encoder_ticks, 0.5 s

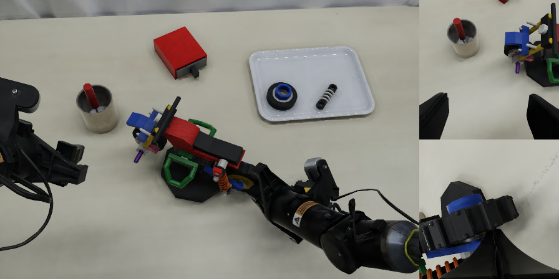R joints 46 88 -18 16 -22 77, 242 -98 68, 58 43 -69, -51 -47 -72, 0. L joints -18 57 -49 0 49 0, 248 207 253, 57 -20 -80, -35 -94 -2, 71. Camera -6 20 737, 47 -5 -88, -4 -100 4
2574,3055,1839,2229,1794,2922,0,1840,2700,1488,2047,2611,2045,71

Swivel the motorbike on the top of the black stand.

2425,3124,1740,2116,1834,2986,0,1840,2700,1488,2047,2611,2045,72
